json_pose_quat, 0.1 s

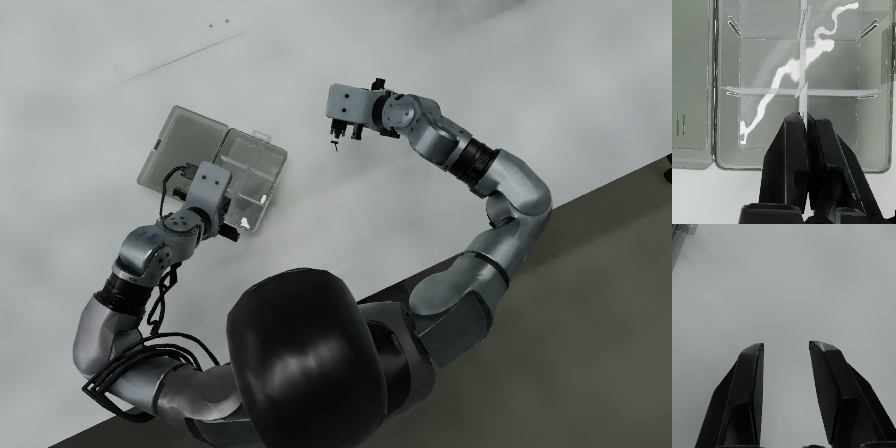R 361 -158 109, 59 43 -69, 77 -55 32, 24. L 294 85 69, 35 -37 -86, -73 -68 0, 1. Camera 94 -35 846, 11 -5 -99, -39 -92 0
{"right": {"position": [0.361, -0.158, 0.109], "rotation": [0.035, -0.788, -0.473, -0.393], "gripper": 0.024}, "left": {"position": [0.294, 0.085, 0.069], "rotation": [0.105, 0.884, -0.385, 0.243], "gripper": 0.001}}

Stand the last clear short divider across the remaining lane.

{"right": {"rotation": [0.035, -0.787, -0.473, -0.394]}, "left": {"position": [0.293, 0.084, 0.067], "rotation": [0.108, 0.882, -0.387, 0.246], "gripper": 0.000}}
